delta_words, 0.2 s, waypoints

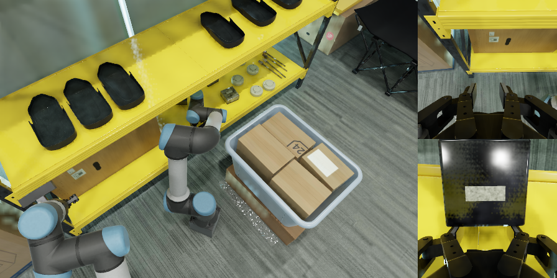R -60 1469 999, 3 100 -5, -74 -1 -67, 63. L -486 885 273, -31 87 39, 78 0 63, 35. Camera 1503, 0 86 52, 100 0 0

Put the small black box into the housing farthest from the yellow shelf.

R right 5 up 2 near 15 ccw 7 close 1 L right 0 tipaway 0 open 1
